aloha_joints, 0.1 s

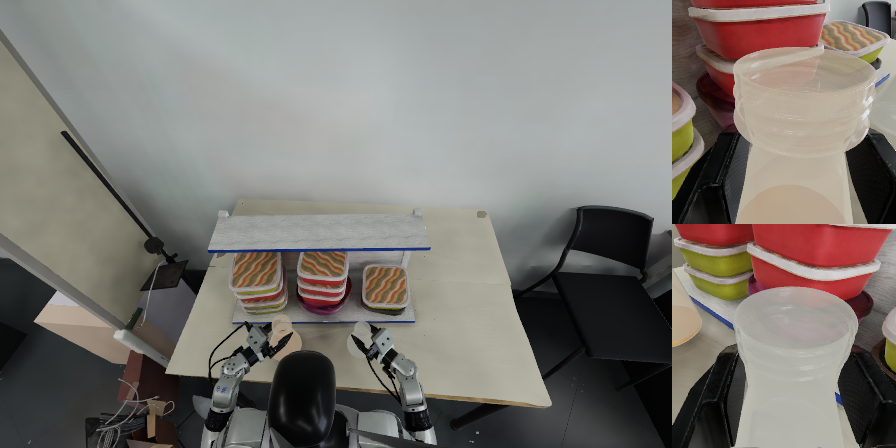R joints 4 -34 -11 -36 33 30 40, 265 -114 131, 70 70 -15, 70 -71 -1, 47. L joints 5 32 21 -48 -38 42 -31, 262 113 149, 71 -69 -15, -70 -72 1, 50. Camera -78 -62 1016, 65 3 -76, 2 -100 -1
[0.082, 0.559, 0.360, -0.835, -0.669, 0.733, -0.534, 0.60, 0.062, -0.593, -0.194, -0.635, 0.581, 0.528, 0.694, 0.56]

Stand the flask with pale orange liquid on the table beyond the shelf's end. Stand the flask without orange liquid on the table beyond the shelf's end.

[0.135, 0.565, 0.463, -0.805, -0.696, 0.696, -0.552, 0.40, 0.109, -0.593, -0.287, -0.609, 0.603, 0.505, 0.703, 0.40]
